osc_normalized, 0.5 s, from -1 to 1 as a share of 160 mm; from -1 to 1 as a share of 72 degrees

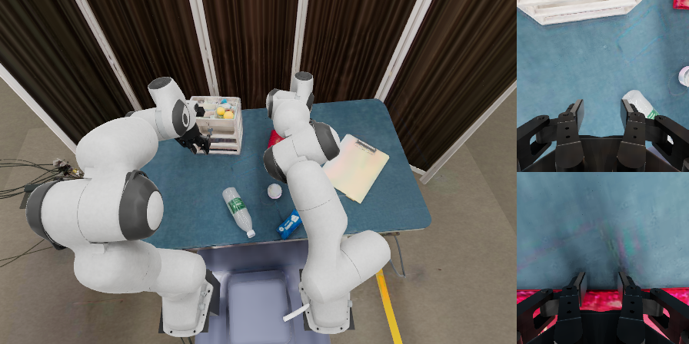R 717 -208 20, -1 0 -100, -25 -97 0, 36. L 462 200 228, -4 -16 -99, -23 -96 16, 42. Camera -164 -34 1118, 51 1 -86, -2 -100 -2

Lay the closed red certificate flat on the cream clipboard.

[-0.278, 0.072, 0.002, 0.000, 0.000, 0.000, 0.16, 0.000, 0.000, 0.000, 0.000, 0.000, 0.000, 0.01]
